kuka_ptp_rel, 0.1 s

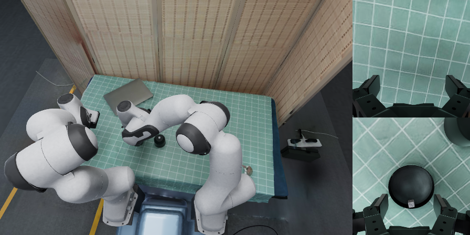R joints 25 26 29 -121 -21 142 73, 335 220 79, -1 0 -100, -76 -65 1, 60. L joints 17 -12 18 -158 6 147 74, 320 464 133, 0 0 -100, -100 -1 0, 85. Camera -137 -45 1171, 49 2 -87, 8 -100 2

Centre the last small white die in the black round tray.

R: PTP_REL {A1 -0.04, A2 0.03, A3 0.05, A4 0.02, A5 -0.02, A6 -0.06, A7 -0.01}
R: GRIP(56.4)
